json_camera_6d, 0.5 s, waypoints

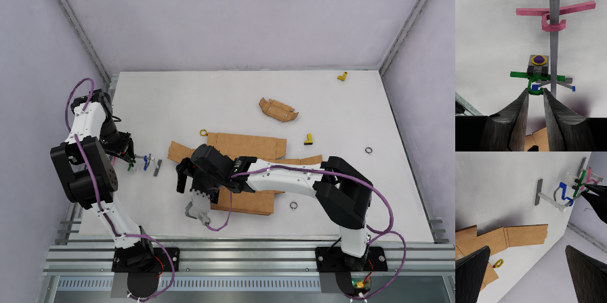R -116 71 926, -67 24 70, -73 -37 -57, 85. L -328 23 995, -3 57 82, 26 -79 55, 16. Camera 946, -4 -50 -87
{"right": {"position": [-0.116, 0.071, 0.926], "rotation": [-0.127, 0.896, -0.426, -0.732, -0.374, -0.569], "gripper": 0.085}, "left": {"position": [-0.328, 0.023, 0.995], "rotation": [-0.964, -0.234, 0.125, 0.264, -0.789, 0.554], "gripper": 0.016}}

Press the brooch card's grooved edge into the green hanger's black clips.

{"right": {"position": [-0.116, 0.071, 0.926], "rotation": [-0.126, 0.895, -0.428, -0.734, -0.374, -0.567], "gripper": 0.085}, "left": {"position": [-0.322, 0.025, 0.987], "rotation": [-0.985, -0.166, 0.041, 0.158, -0.788, 0.595], "gripper": 0.000}}
